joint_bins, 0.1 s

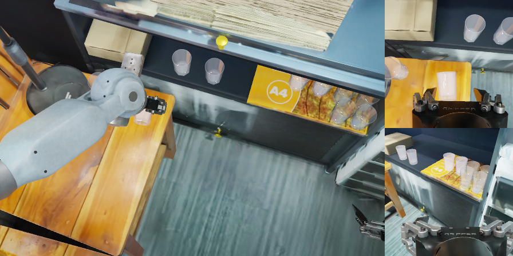R joints -112 77 73 136 17 -32 -38, 295 -339 128, 78 19 -60, 26 -97 2, 104. L joints -39 -49 83 -91 -134 41 -39, 572 160 99, 29 -11 -95, -31 -95 1, 72. Camera 124 84 1196, 33 -3 -95, -9 -100 0

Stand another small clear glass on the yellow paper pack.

128 128 128 128 128 128 128 255 119 120 142 135 120 128 136 193
